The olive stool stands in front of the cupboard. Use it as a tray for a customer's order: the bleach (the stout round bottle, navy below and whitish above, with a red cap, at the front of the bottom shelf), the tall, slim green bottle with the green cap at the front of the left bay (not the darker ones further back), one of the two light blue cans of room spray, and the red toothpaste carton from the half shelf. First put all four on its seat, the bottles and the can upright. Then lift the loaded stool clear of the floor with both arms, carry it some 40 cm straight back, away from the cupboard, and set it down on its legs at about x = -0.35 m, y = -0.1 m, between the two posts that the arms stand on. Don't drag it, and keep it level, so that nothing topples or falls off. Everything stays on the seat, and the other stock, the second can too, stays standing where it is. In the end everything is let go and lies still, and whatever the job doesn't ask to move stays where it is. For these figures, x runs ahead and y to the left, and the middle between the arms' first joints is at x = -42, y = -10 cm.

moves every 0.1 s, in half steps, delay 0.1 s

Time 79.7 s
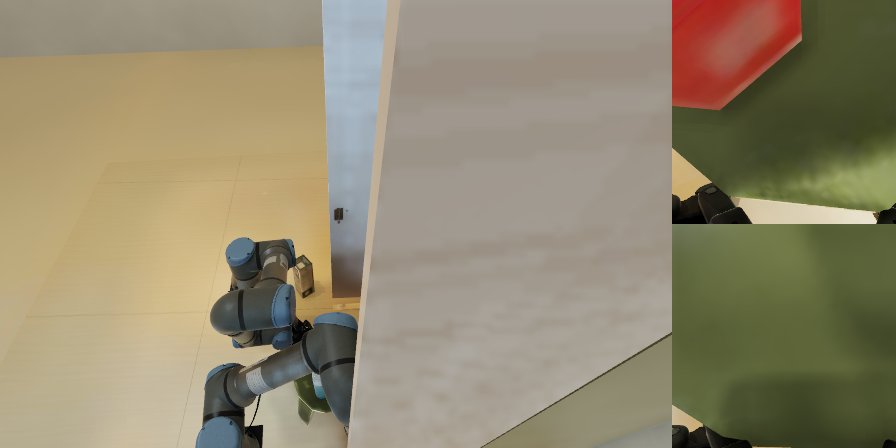C548 R533888354489599510567500574073 L466890410528596490431512429075

R472500503 L477500492
R474500501500498502490 L479500492500498500490
R474500503 L475500489
R474500503 L477500490
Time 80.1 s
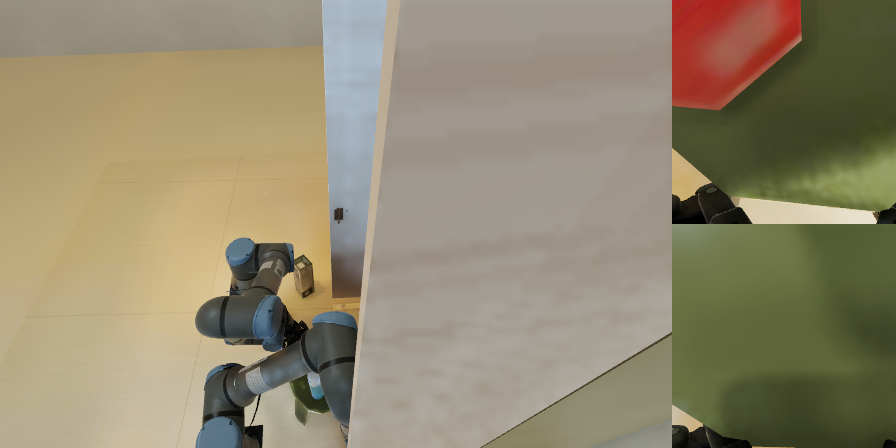C548 R529888354489599510566500575073 L461890409528596490432512428075

R474500503500498500490 L477500492498498498490
R472500501 L477500490
R476500501 L479500490
R474500501502498502490 L481498490
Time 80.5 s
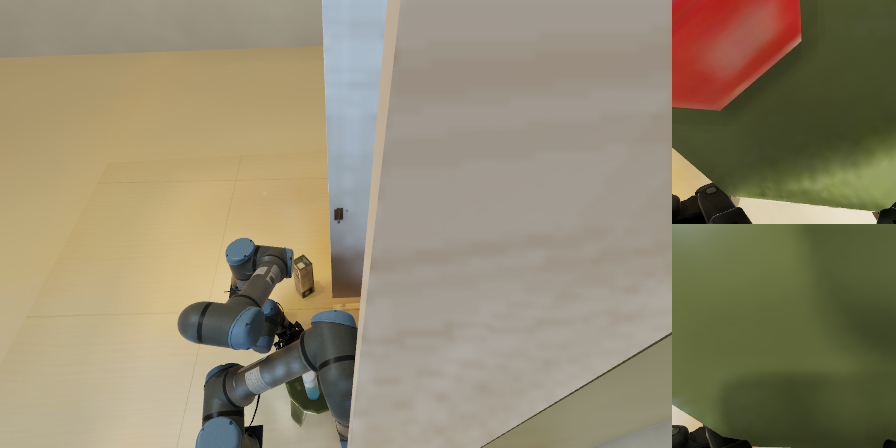C548 R525888354489599510566500576073 L456890409528596491433512427075

R474498503 L477498492498498500490
R474498503 L479498492
R474500503500498500490 L479500494
R472500503 L477500492
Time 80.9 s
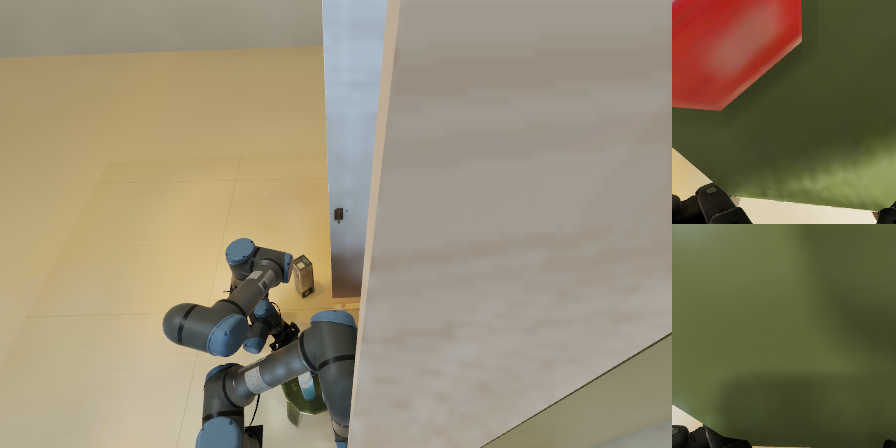C548 R521888354488599510565500576073 L452890408528596490433512426075

R474500501 L479500492500498498490
R472500501502498502490 L481500492
R470500503 L477500493
R472500503 L481498494
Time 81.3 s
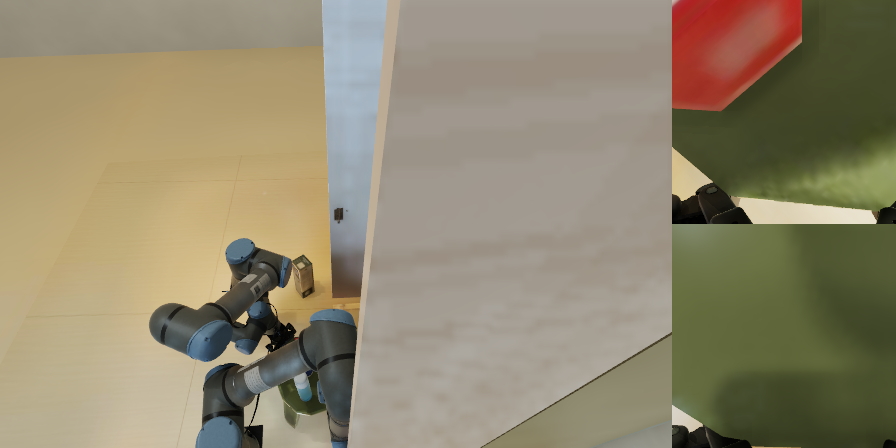C548 R517887354489599510564500577073 L447890407528596491434512426075

R472502503 L478498496
R470502503500498502490 L477498493498498500490
R470502503 L477500493
R470500503 L479500494
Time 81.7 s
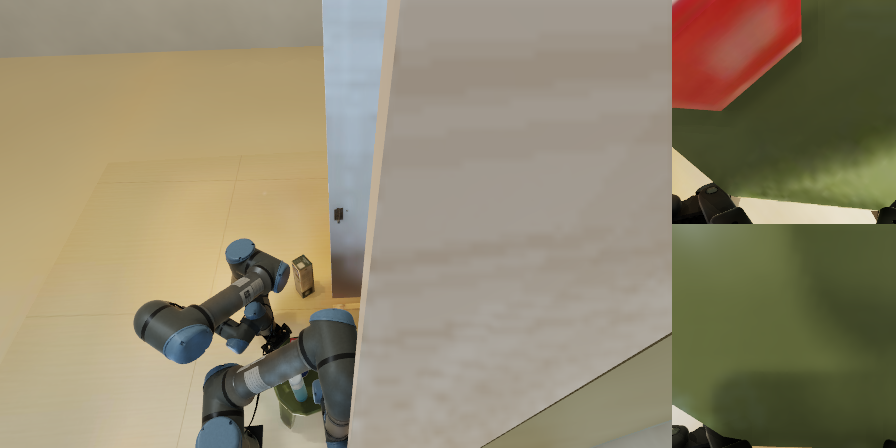C548 R513887354488599510563500577073 L443890406528596491435512425075

R468500501 L477500493
R466500500 L475498493
R468502503502498502490 L475498493
R466502502 L474498495500500498490
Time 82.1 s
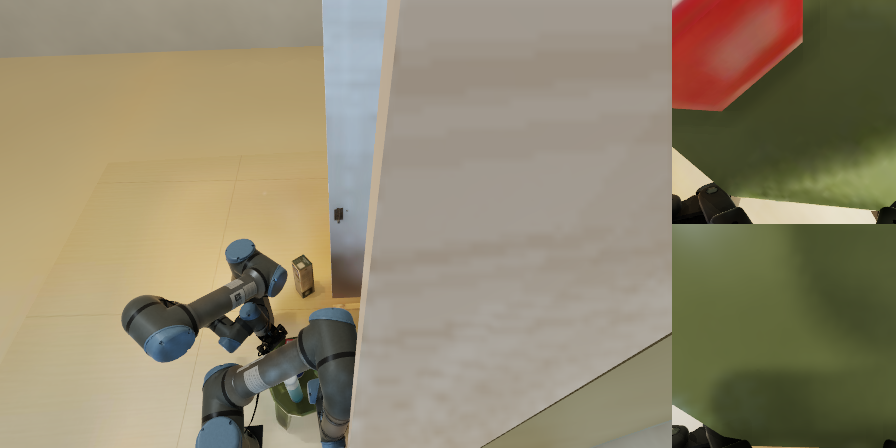C548 R509887353488599509563500578073 L438890405528596491435512425075

R464502502 L472498495
R464502502 L472500495
R464502502 L472498495
R462502500 L470500495500498498490
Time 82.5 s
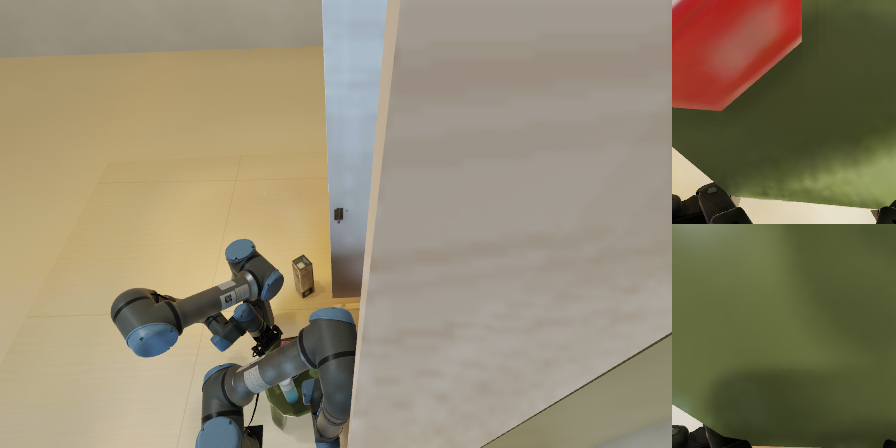C548 R504887353488599510562500578073 L433890404528596491436512424075

R470500501 L481498494
R470502501500498502490 L480498496
R468502501 L478496496
R458502500 L470498495
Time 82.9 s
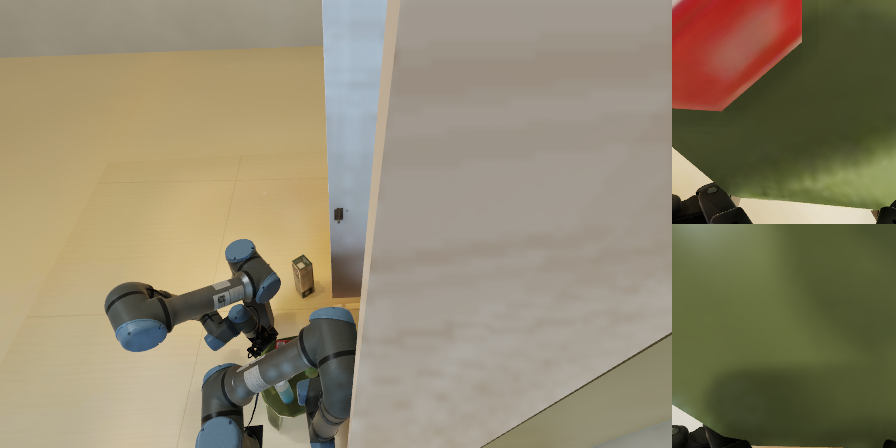C548 R500887353488599510562500578073 L428890404528596492436512424075

R460500498 L472498495
R458502498 L472498495
R458502498 L470498495
R458502500 L468498495
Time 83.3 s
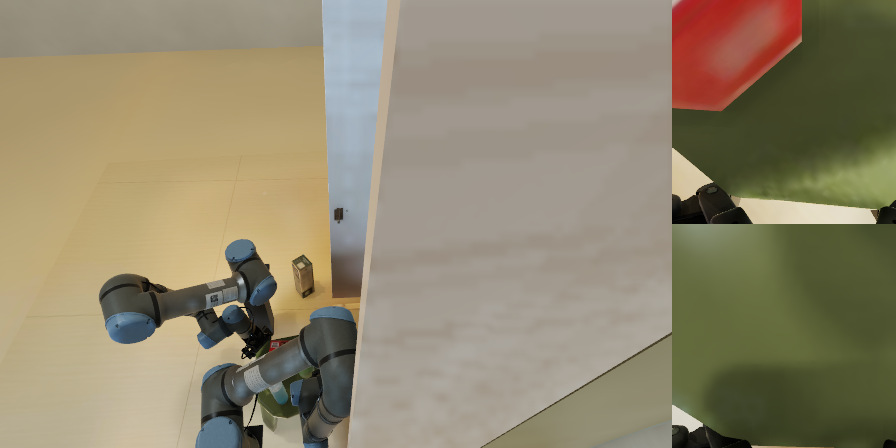C548 R494887352489599509562500579073 L422890403528596492436512424075

R458500500 L470496495
R460502500 L472496495
R460502498 L472496495
R460502500 L470496495
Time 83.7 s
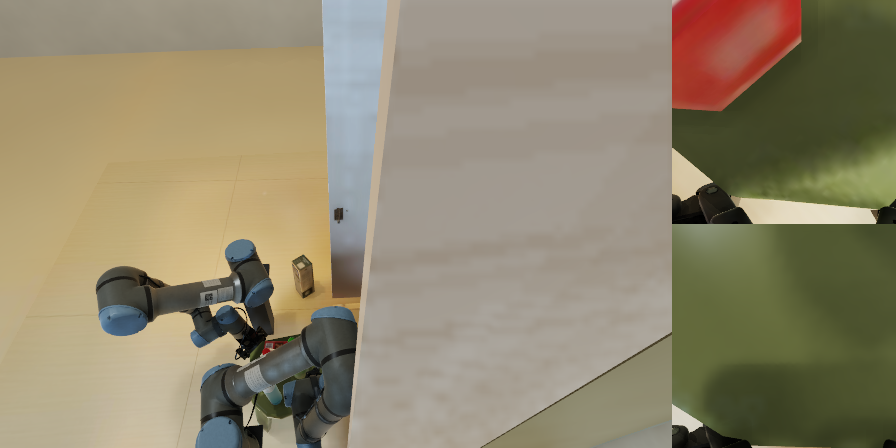C548 R488887352488599509562500579073 L416890402528596492436512424075

R458500500 L470496495
R458500500 L470496495
R470500499 L482498496
R470502501 L482498496
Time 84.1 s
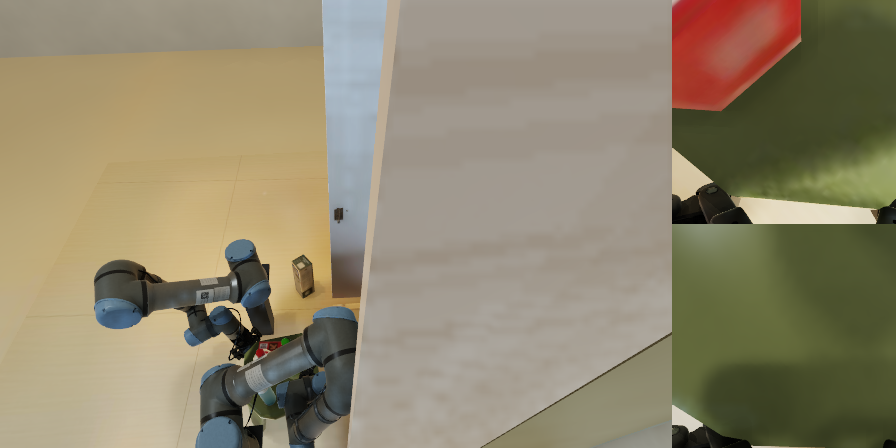C548 R483887351488599509561500579073 L410890402528596492436512424075

R468502501 L480498496
R462500500 L474496495
R462500498 L474496495
R464500500 L476496495
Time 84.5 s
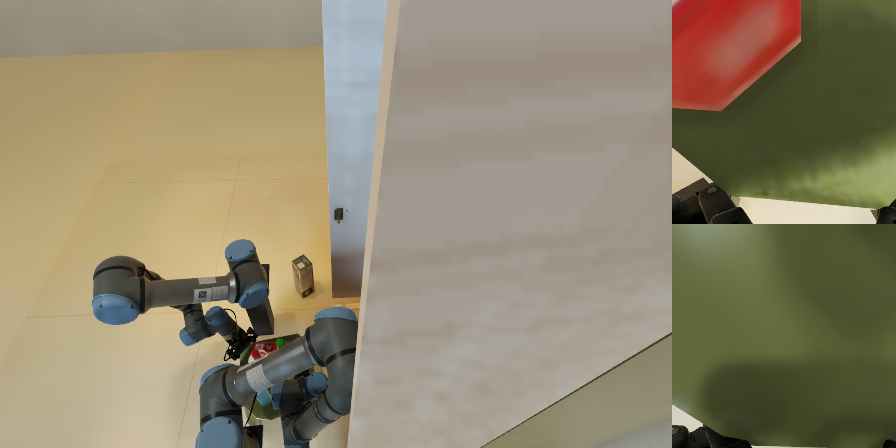C548 R478887351488599509561500579073 L406890401528596492436512424075

R470502501 L482498496
R472502501 L486498497
R472504499 L486500497
R472506499 L484502496
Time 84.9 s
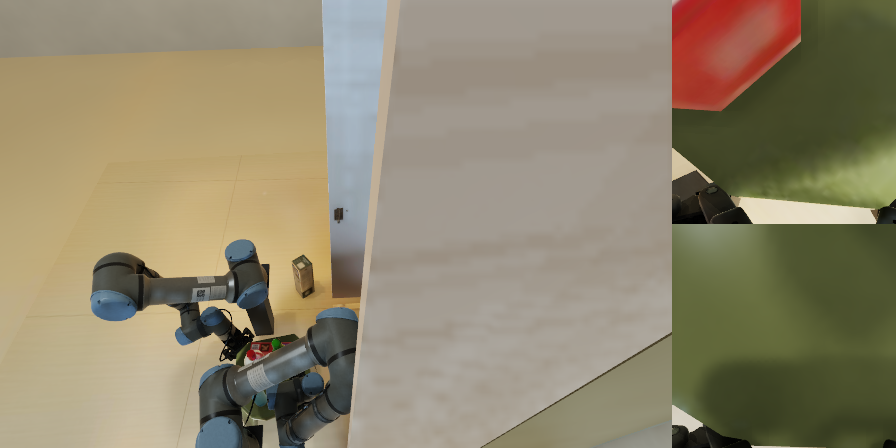C548 R474888350488599509561500579073 L402890401528596492436512424075

R478504502 L490500497
R484508502 L496504498
R486510503 L500508498
R486514501 L500512496
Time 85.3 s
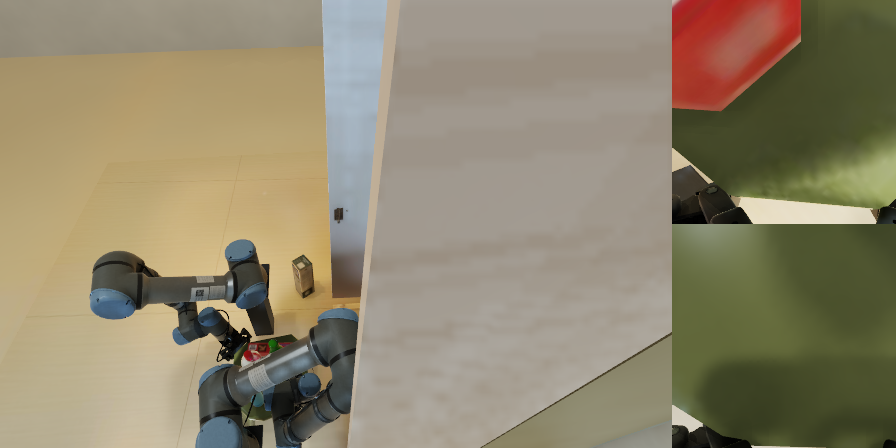C548 R472889350488599509561500579073 L399891401528596492436512424075

R486512501 L500510498
R488510503 L500506498
R490510503 L502506498
R492510503 L506506499
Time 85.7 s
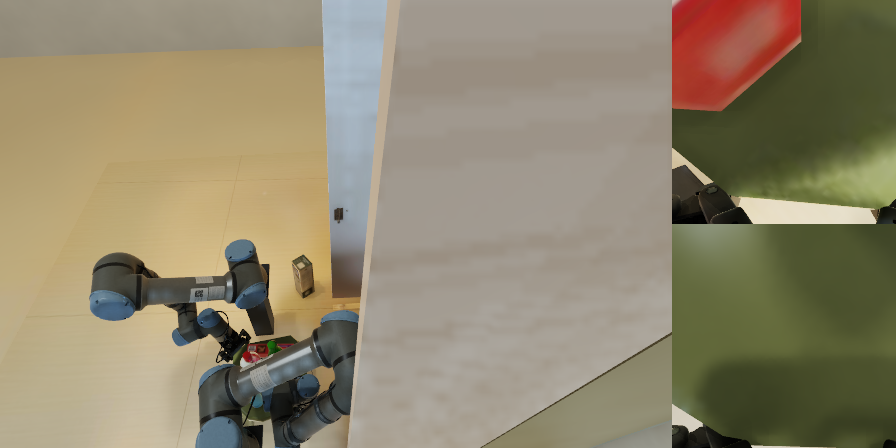C548 R471891350488599509561500579073 L398893401528596492436512424075

R494510501 L506506499
R494508501 L506506499
R494508501 L506504497
R494508501 L506504499
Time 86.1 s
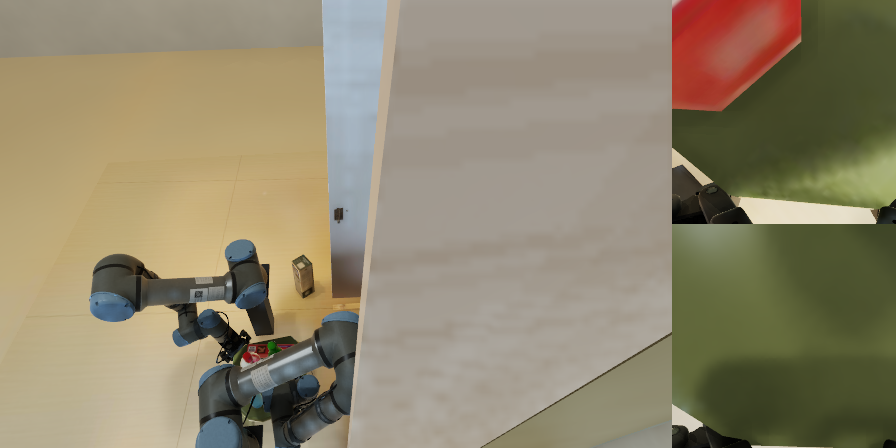C548 R471892350488599509561500579073 L398895401528596492436512424075

R492508501 L506504499
R494506501 L508504499
R494506501 L506502497
R494504501 L506500497
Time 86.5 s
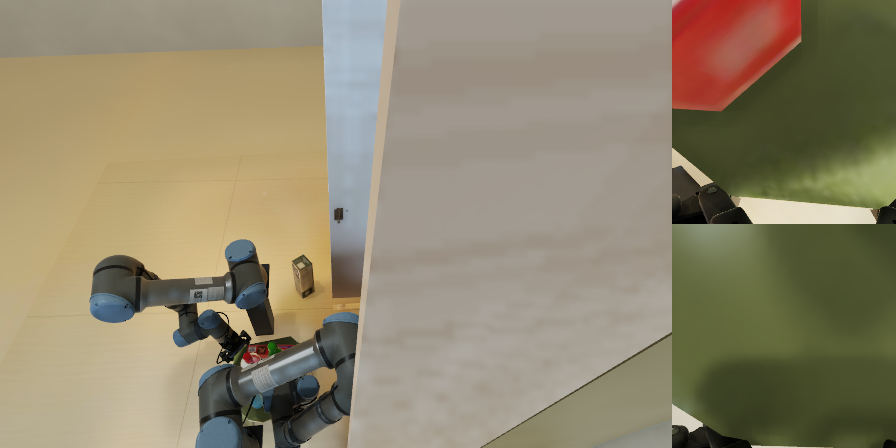C548 R471893350488599509561500579073 L398896401528596492436512424075

R494506501 L506500499
R496504502 L506502501
R496506500 L506502501
R496506500 L504502500
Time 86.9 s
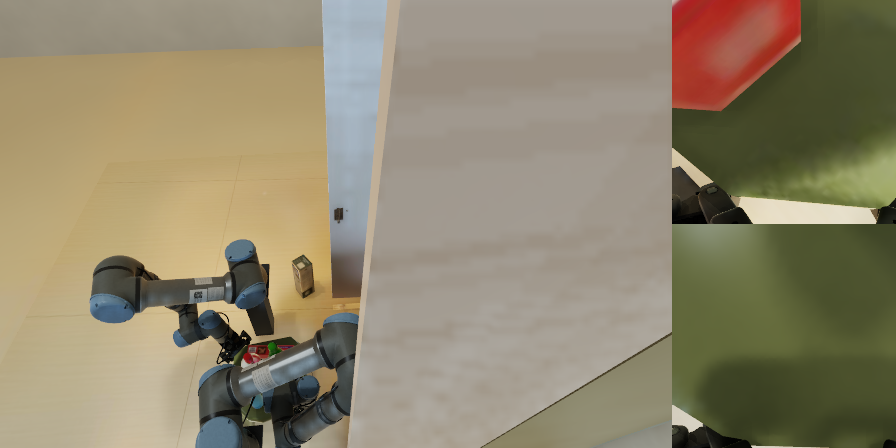C548 R471894350488599509561500579073 L398897401528596492436512424075

R496506500 L502502500
R496506500 L502504500
R498506498 L502504502
R498504498
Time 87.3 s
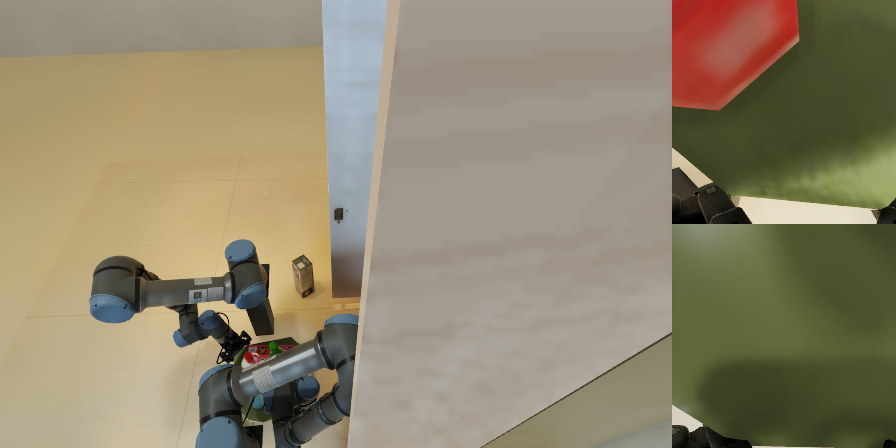C548 R470895350488599509562500579073 L398897401529595491436512424075

hold
hold
hold
R498502500500498500515 L502500500500498500514
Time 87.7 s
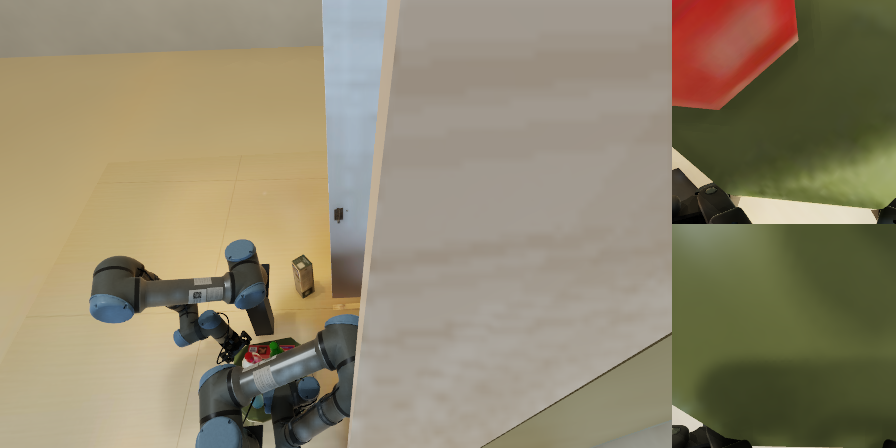C548 R470895350488599510562500579072 L398898401529595491436512424075

R498502500500498500515 L502500500500498500512
R498502500500500500515 L502500500500498500512
R500500500500500500512 L500500500500500500508
hold
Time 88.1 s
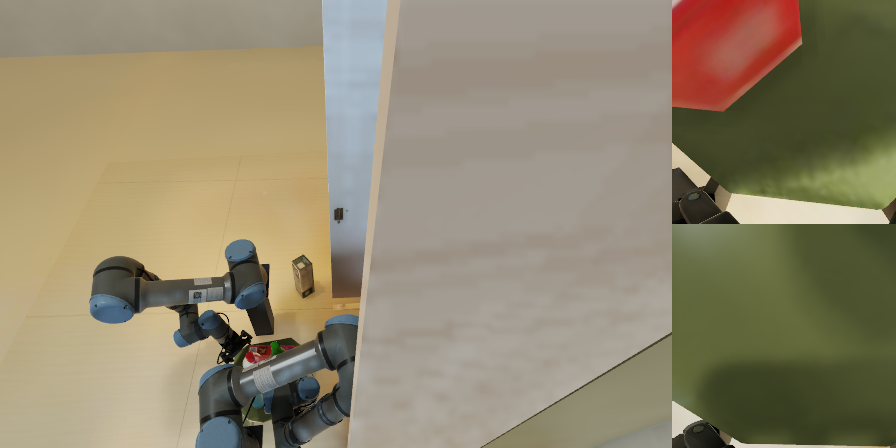C548 R470896350488599510561500579087 L399898401529595491437512424087

hold
hold
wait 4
R504492496 L491492505
R509484493 L485484512
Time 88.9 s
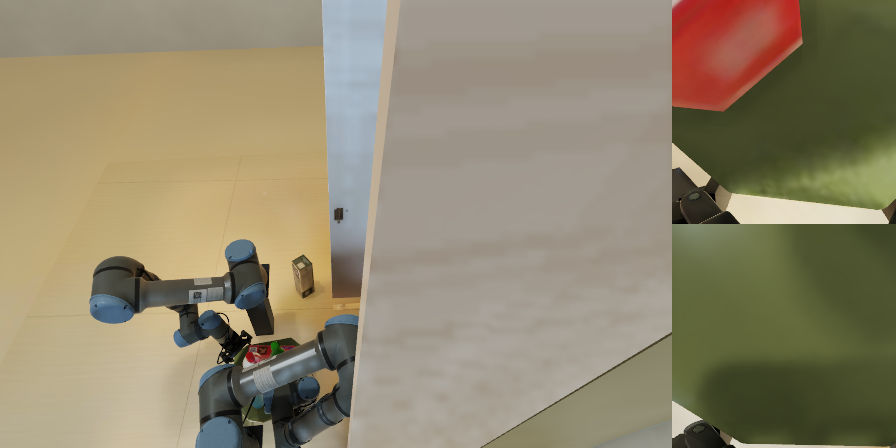C548 R470895350488599510561500579087 L399898401529595491437512424087

R507486493 L485486510
R505482494 L491482505
R502476496 L496476502
R502466496 L496466504
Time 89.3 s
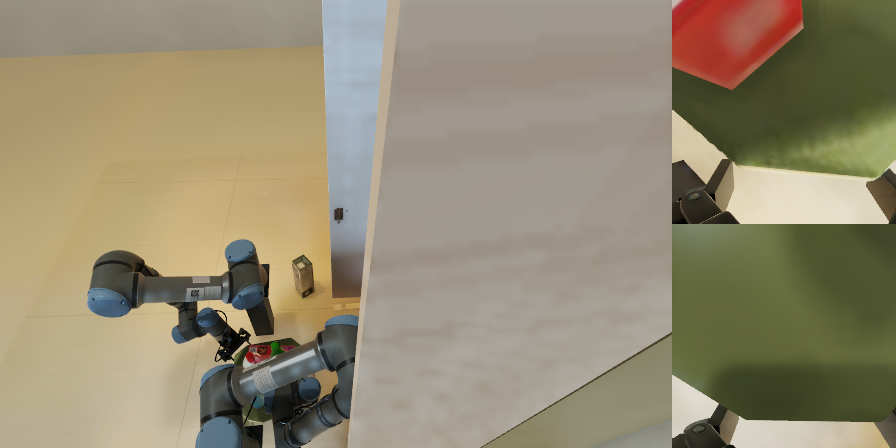C548 R472892349488599510561500579087 L397895403529595491437512424087

R502468496 L494466503
R502468496 L494466501
R502476498 L496474502
R502476498 L496474502
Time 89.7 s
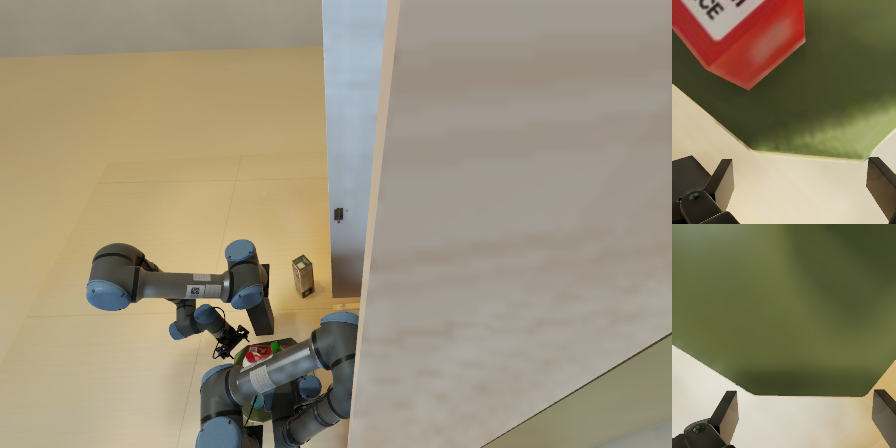C548 R472887349488599510561500579087 L396889403529595491437512424087

R500478498 L496472502
R500474496 L494466501
R502476496 L496466502
R502474496 L496466502
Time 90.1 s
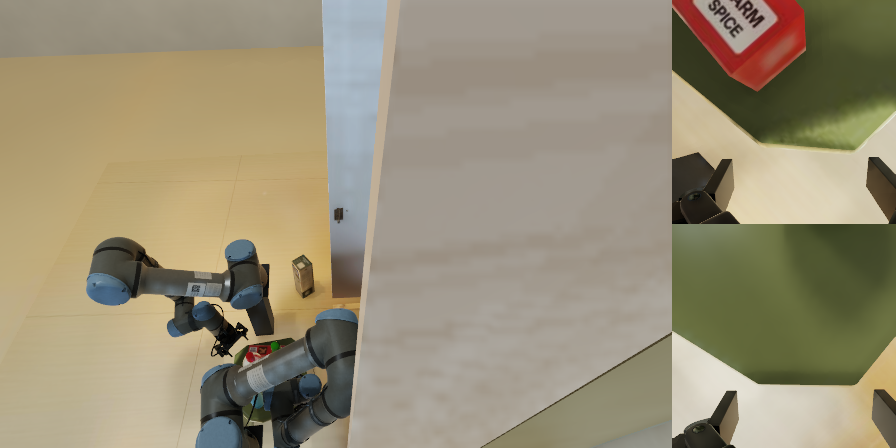C548 R472882348488599510561500579087 L396884403529595491437512424087

R502474498 L496466502
R500476498 L496468502
R502486498 L496480502
R500494498 L498492500
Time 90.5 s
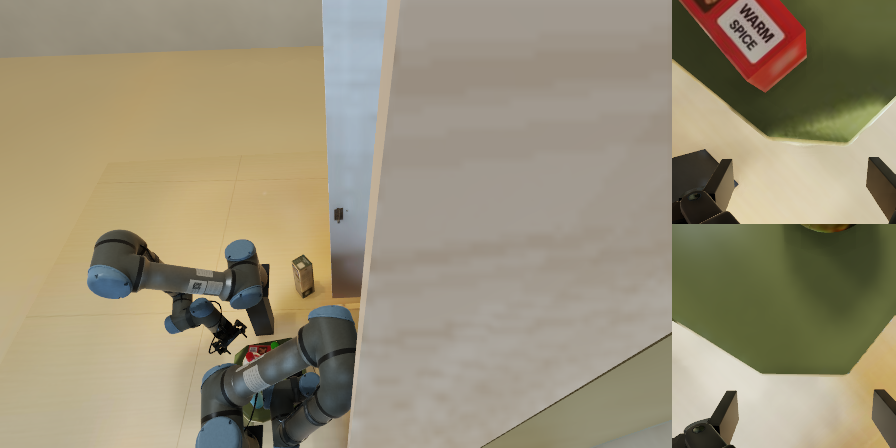C548 R473878348488599510561500579087 L395878404529595491437512424087

hold
hold
hold
hold
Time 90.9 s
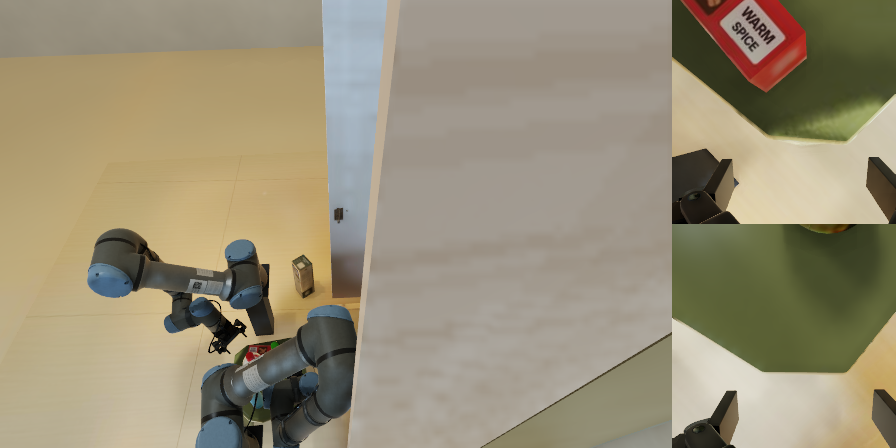C548 R473877348488599510561500579087 L395877404529595491437512424087

hold
hold
hold
hold
